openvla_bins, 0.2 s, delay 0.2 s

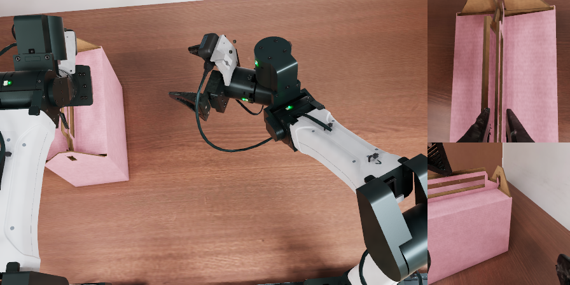R -52 -130 747, -92 -24 30, 33 -89 33, 96. L -269 -106 732, -21 -18 96, 98 -7 21, 10. Camera 909, -1 -33 -94

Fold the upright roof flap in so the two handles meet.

128 128 128 128 128 128 255 125 105 134 131 132 127 46
